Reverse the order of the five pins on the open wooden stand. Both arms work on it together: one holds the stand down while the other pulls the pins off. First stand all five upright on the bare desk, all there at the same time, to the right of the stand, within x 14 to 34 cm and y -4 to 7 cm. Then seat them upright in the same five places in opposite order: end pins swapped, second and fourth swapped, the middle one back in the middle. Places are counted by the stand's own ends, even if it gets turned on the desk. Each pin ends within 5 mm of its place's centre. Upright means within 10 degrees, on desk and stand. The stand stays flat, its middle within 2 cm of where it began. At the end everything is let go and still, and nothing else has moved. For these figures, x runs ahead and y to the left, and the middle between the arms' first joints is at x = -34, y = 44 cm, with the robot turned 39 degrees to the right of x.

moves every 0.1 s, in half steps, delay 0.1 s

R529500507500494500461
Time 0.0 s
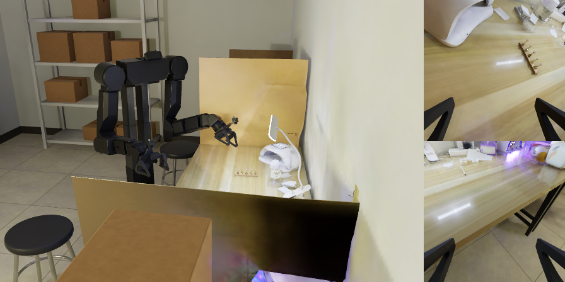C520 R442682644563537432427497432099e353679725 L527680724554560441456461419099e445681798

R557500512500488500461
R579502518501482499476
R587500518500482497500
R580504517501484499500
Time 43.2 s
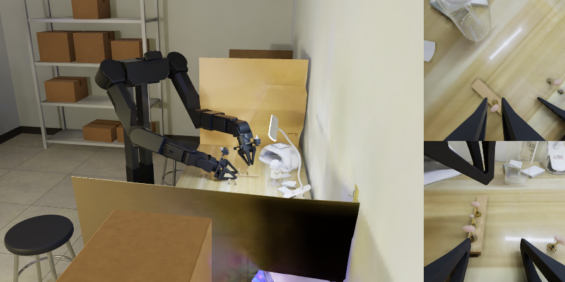C520 R530696667592538489488500401060e413653684 L545684669527589463419500442016e492651754

R496508499 L485556525e485524519
R496508499 L498516509
R497508500 L504496501
R497508500 L504496501
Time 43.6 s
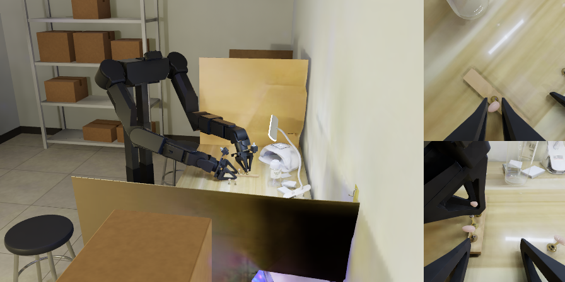C520 R530696667592538489488500401060e413653684 L543693673525590464419500442016e489655757

R496508499 L504496501
R496508499 L504496501
R496508499 L503496500
R497508500 L503496500
R497508500 L503496500
R496508499 L503498500
R496508499
R497508500
R497508500
R496508499
R496508499
R496508499
R496508499
R496508499 L500500500500500500484
R496508502 L500500500500500500484
R496508502
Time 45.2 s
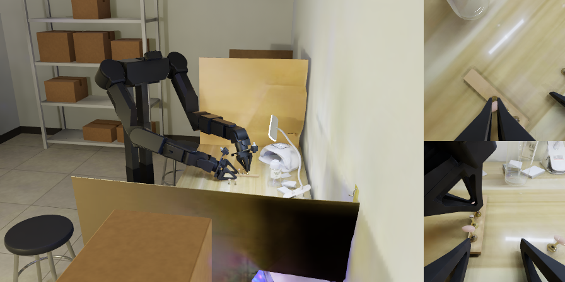C520 R530696667592538489488500401060e413653684 L543693672525590464419500442006e489655757

R496508502
R497508500
R497508500 L500486500496500496496
R497508500 L500470500488498492496
R497508497 L499462501487498491496
R496510496 L499466501490500493496
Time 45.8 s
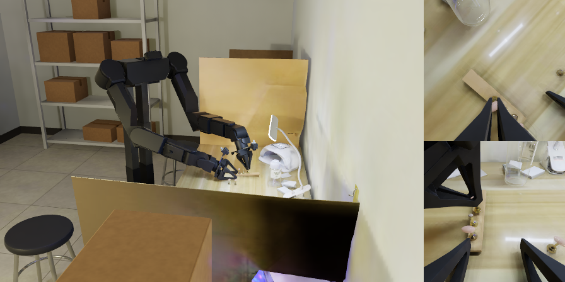C520 R530696667592538489488500401060e413653684 L543690673528588462419500442006e488656757

R496510496 L503462497493500493496e509502511
R496510496 L507462495494500495496e517494508
R489510503 L508472500
R482510508 L512478505
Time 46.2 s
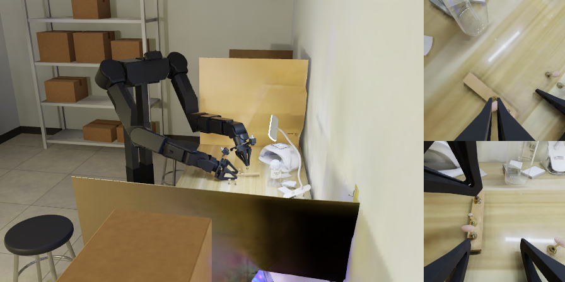C520 R530696667592538489488500401060e414652684 L543685672530586458418500442006e488657759

R485502505500500494500 L507482501
R487494502499500486500 L503486500
R492486500501500484500 L501488499
R492480503501498484500 L501488499e517494508
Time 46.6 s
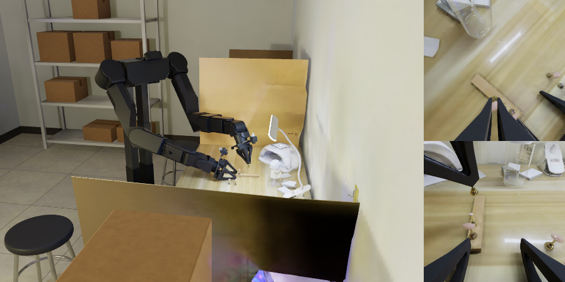C520 R529696667593535488488500401060e412654684 L544683672531586458419501442006e489656759

R487468502499500483500 L501486499e519492509
R486454503499500480500 L507486504
R471440508499498475500e443522491 L501488499
R452432510497498470500e425528490 L494490495
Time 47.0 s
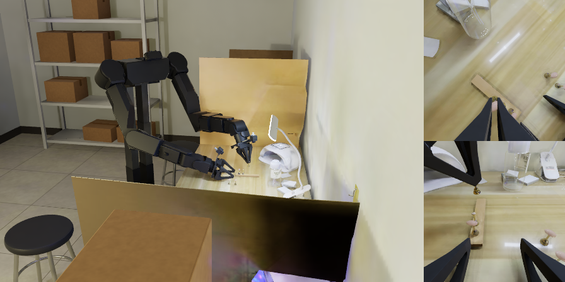C520 R526693667596527488488500401060e407656684 L543682672530586458419500442006e491656760

R461450507498498479500 L494492495
R455466516499498483500 L474492478500504500496
R449458523501498482500 L452492464500508503496e495492485
R458460519501498484500 L455492464499508501496e498492487
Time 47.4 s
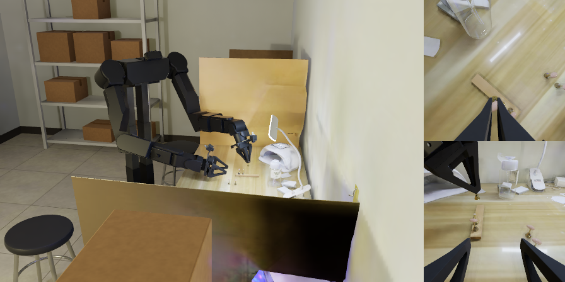C520 R517688667598516488487500401060e396660683 L542681671530586459419500442006e491656760

R452472508500500489500 L452498464501510499496
R452462505499500486500 L446504464504508501496
R449462508499498486500 L438504459503510503496
R442474504501500490500 L432510453503512503496
